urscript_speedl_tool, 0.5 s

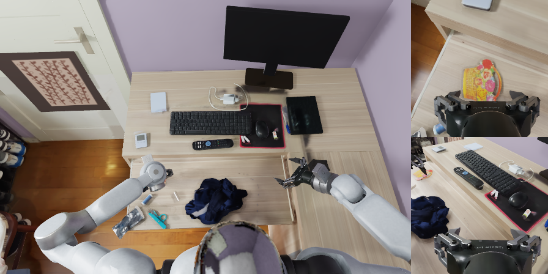R 295 1124 428, -52 68 52, 65 -8 75, 102. L -237 1284 442, -11 95 29, 92 -1 39, 101. Camera 1314, -1 89 46, 100 1 0

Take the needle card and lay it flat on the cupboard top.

speedl(in_tool([0.000, 0.000, 0.000, 0.00, 0.00, 0.00]), a=5) # right
rq_move(0) # right
speedl(in_tool([-0.001, -0.004, 0.018, 0.01, 0.01, 0.02]), a=5) # left
rq_move(0) # left
